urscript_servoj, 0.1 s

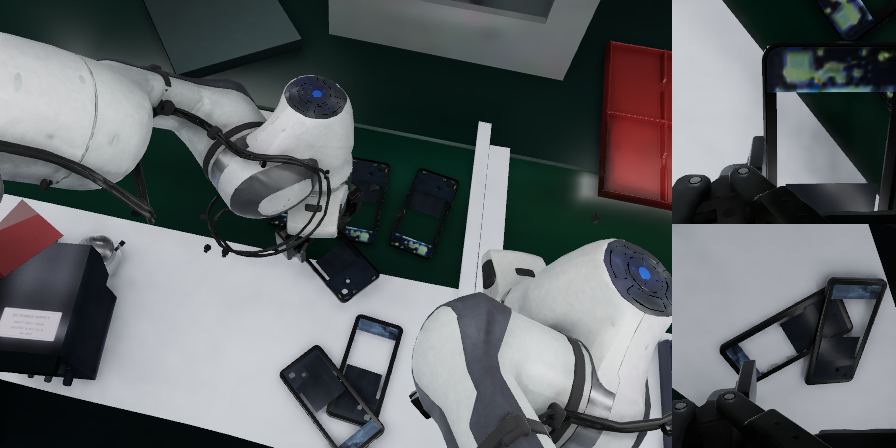R joints 1 -33 26 -164 43 130 -64, 285 -108 183, -6 30 -95, -83 51 21, 88. L joints 24 27 -46 -128 30 141 83, 486 92 62, -5 1 -100, 78 -62 -4, 77. Camera 75 -27 947, 45 10 -89, 22 -97 0
servoj([0.0169, -0.5717, 0.4600, -2.8666, 0.7544, 2.2649, -1.1147]) # right
rq_move(2) # right
servoj([0.4118, 0.4721, -0.8009, -2.2325, 0.5225, 2.4634, 1.4544]) # left
rq_move(34) # left

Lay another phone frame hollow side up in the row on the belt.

servoj([-0.0144, -0.4420, 0.8438, -2.8123, 0.6815, 2.4524, -0.7016]) # right
rq_move(0) # right
servoj([0.3596, 0.4354, -0.7040, -2.2087, 0.4383, 2.4791, 1.1801]) # left
rq_move(150) # left
